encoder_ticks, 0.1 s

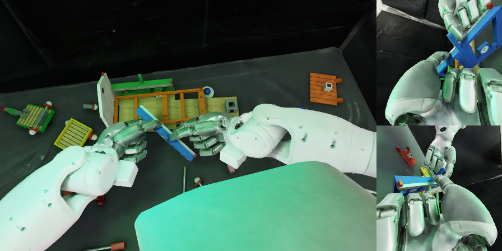R joints 69 -42 -1 97 -5 -14 -25, 425 52 160, -12 99 -11, -40 5 92, 16, tips -43 -82 196, -41 -103 195, -25 -78 97, -5 -81 92, 14 -86 82. L joints 48 -57 23 106 -9 -22 -23, 460 80 175, 23 -97 -13, 40 21 -89, 7, tips -41 86 191, -42 100 190, -27 76 99, -5 78 94, 13 84 84. Camera 159 60 799, 41 -7 -91, -17 -98 0
2835,1572,2038,3149,1996,1889,1769,16,-43,-82,196,-41,-103,195,-25,-78,97,-5,-81,92,14,-86,82,2589,1402,2312,3252,1942,1803,1791,7,-41,86,191,-42,100,190,-27,76,99,-5,78,94,13,84,84

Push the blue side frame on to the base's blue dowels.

2836,1566,2036,3150,1997,1893,1769,18,-43,-82,196,-41,-103,195,-25,-78,97,-5,-81,92,14,-86,82,2589,1402,2312,3252,1941,1803,1791,0,-42,85,191,-42,100,191,-27,76,99,-5,78,94,13,84,84
